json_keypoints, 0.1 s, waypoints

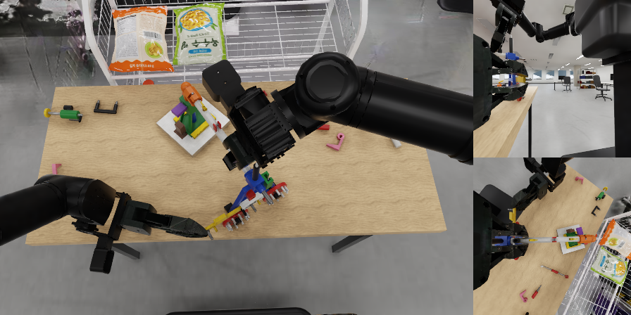R 434 -5 183, 22 13 -97, 53 -85 0, 15. L 304 79 81, -24 -97 0, -1 0 -100, 14. Camera 157 10 846, 38 -2 -92, -3 -100 0
{"right": {"points": [406.9, -20.7, 298.5, 424.4, 10.3, 182.5, 443.0, -19.7, 182.7]}, "left": {"points": [332.7, 195.3, 80.2, 304.4, 78.6, 63.6, 304.6, 78.7, 97.6]}}

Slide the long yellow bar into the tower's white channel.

{"right": {"points": [404.9, -19.2, 297.5, 426.4, 5.0, 181.5, 437.0, -11.9, 181.7]}, "left": {"points": [337.8, 187.4, 81.9, 309.8, 70.8, 71.7, 309.5, 70.8, 91.7]}}
